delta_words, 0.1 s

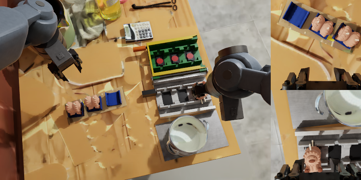R 159 781 280, -5 97 23, -99 -3 -12, 47. L -258 759 343, -1 100 0, -78 0 -62, 47. Camera 868, -7 93 35, 100 7 0

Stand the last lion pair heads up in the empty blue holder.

R right 7 down 1 near 1 tipaway 2 ccw 1 tipright 1 open 1 L right 0 tipaway 0 open 1
